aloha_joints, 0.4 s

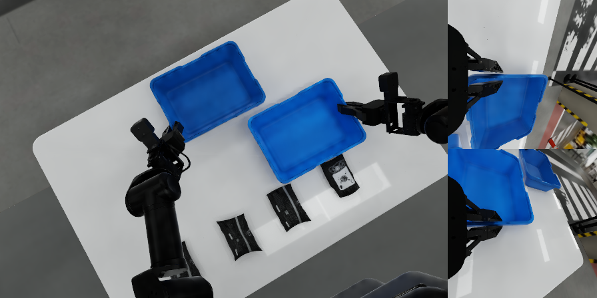R joints -7 -64 32 -85 -88 27 0, 450 -380 46, 57 29 -77, -1 -93 -36, 11. L joints -51 17 -50 -39 72 35 7, 655 133 57, 55 -31 -77, -2 -93 36, 21. Camera 365 109 1167, 13 -7 -99, -48 -87 0
[-0.883, 0.305, -0.866, -0.689, 1.264, 0.604, 0.129, 0.21, -0.118, -1.123, 0.563, -1.488, -1.529, 0.479, 0.001, 0.11]

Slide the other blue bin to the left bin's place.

[-0.884, 0.304, -0.867, -0.683, 1.262, 0.602, 0.124, 0.00, -0.118, -1.123, 0.563, -1.488, -1.529, 0.479, 0.001, 0.00]
